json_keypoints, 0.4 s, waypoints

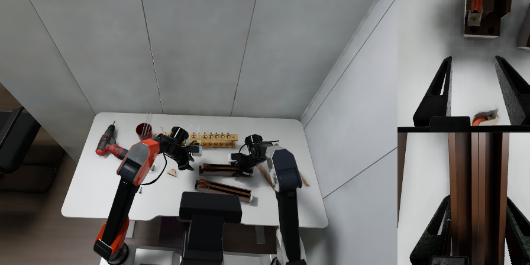R 384 -142 29, -2 50 -86, 100 5 0, 42. L 385 60 54, 3 -54 -84, -99 -11 3, 43. Camera -92 4 1042, 56 3 -83, 8 -100 1
{"right": {"points": [386.6, -201.9, 132.5, 353.1, -143.1, 28.7, 415.0, -140.2, 28.9]}, "left": {"points": [381.1, 124.3, 155.3, 353.9, 56.0, 55.5, 416.2, 63.0, 53.4]}}

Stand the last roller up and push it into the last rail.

{"right": {"points": [387.5, -202.4, 132.5, 374.7, -142.6, 28.8, 394.7, -141.7, 28.8]}, "left": {"points": [371.3, 132.7, 176.9, 340.7, 69.4, 71.4, 416.5, 99.0, 63.3]}}
